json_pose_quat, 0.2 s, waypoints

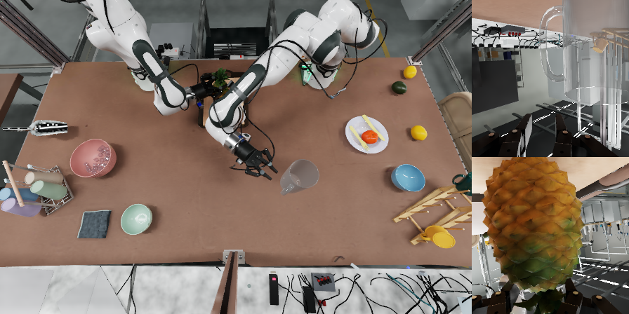R 146 -55 171, -56 82 -13, -83 -54 15, 55. L 652 159 226, 68 74 0, -73 68 7, 32. Camera 824 28 930, -33 -2 -94, 0 100 -2
{"right": {"position": [0.146, -0.055, 0.171], "rotation": [0.266, -0.635, 0.400, 0.605], "gripper": 0.055}, "left": {"position": [0.652, 0.159, 0.226], "rotation": [0.636, -0.261, 0.658, 0.307], "gripper": 0.032}}

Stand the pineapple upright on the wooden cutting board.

{"right": {"position": [0.149, -0.054, 0.156], "rotation": [0.273, -0.637, 0.395, 0.603], "gripper": 0.016}, "left": {"position": [0.652, 0.159, 0.225], "rotation": [0.637, -0.263, 0.656, 0.308]}}
